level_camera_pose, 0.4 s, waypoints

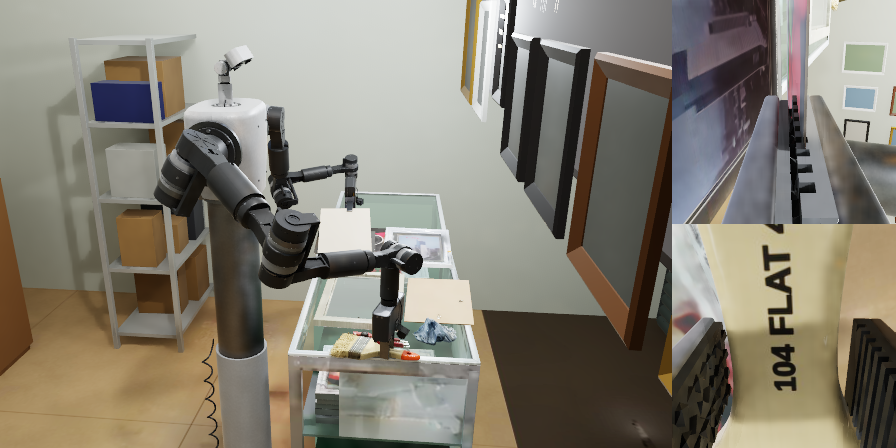R 135 854 1363, -1 100 -1, -38 -1 -92, 33. L 55 782 2303, -5 26 -96, -2 -97 -26, 1. Camera 877, 0 34 94, 100 0 0
R534713591499600499462499408033 L514695826495526404498403474001

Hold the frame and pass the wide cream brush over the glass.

R534713591499600499462499408000 L514700829496527404498404473014
